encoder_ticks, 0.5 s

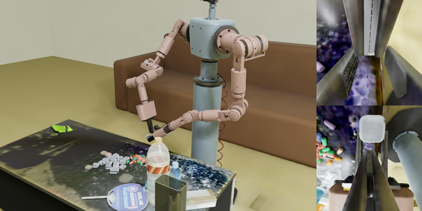R joints -55 95 49 -57 37 84 88, 369 -30 112, -13 29 -95, -80 -59 -7, 0. L joints -80 -98 144 -74 19 23 -7, 369 -32 58, 47 -63 -62, -81 -59 0, 34. Camera 939 1679 943, -32 -88 -34, -94 34 0
1417,3126,2605,1397,2467,3000,3054,0,1138,938,3682,1204,2264,2314,1968,34

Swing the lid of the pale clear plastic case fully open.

1414,3129,2603,1404,2464,2991,3050,0,1139,938,3680,1205,2266,2316,1968,29
